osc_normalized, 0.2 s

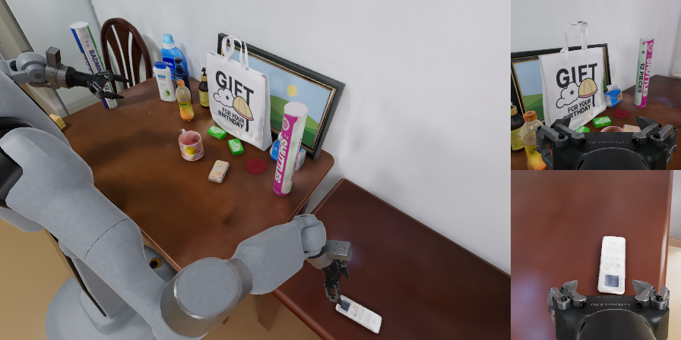R 412 -757 14, 17 -55 -82, -96 -29 0, 86. L 386 213 298, 67 -70 -26, -72 -69 0, 101. Camera 13 -689 867, 52 40 -75, 65 -76 4

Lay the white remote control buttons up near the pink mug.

[-0.031, -0.183, -0.025, -0.002, 0.001, -0.116, -0.70, 0.000, 0.000, 0.000, 0.000, 0.000, 0.000, -0.99]
